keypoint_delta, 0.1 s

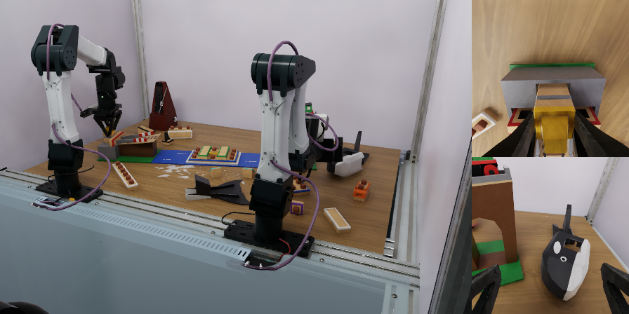R 260 391 1080, 50 16 85, 86 -14 -48, 89. L -439 414 1293, -2 100 0, 11 0 99, 31. Camera 503, 0 37 93, 100 0 0

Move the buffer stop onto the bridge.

R500500500500500500500500500 L501502500499500491501499509
